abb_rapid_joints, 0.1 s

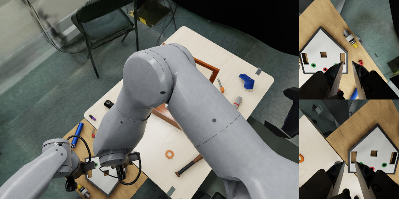R joints 11 -98 -62 -97 29 9 25, 282 -7 61, 0 -1 -100, 31 95 -1, 22. L joints 37 -44 -2 -100 51 -45 -62, 334 148 62, 0 -1 -100, 30 95 -1, 22. Camera 91 -19 902, 41 -23 -88, -48 -88 0
T_ROB_R: MoveAbsJ [11.2,-98.2,-61.9,-97.4,29.2,8.5,25.4], vmax, fine, tool0;
T_ROB_R: g_MoveTo 22.4;
T_ROB_L: MoveAbsJ [36.8,-43.8,-1.6,-100.1,51.0,-45.4,-61.5], vmax, fine, tool0;
T_ROB_L: g_MoveTo 21.7;

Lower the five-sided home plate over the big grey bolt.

T_ROB_L: MoveAbsJ [35.7,-44.3,0.3,-100.7,50.9,-44.3,-61.8], vmax, fine, tool0;
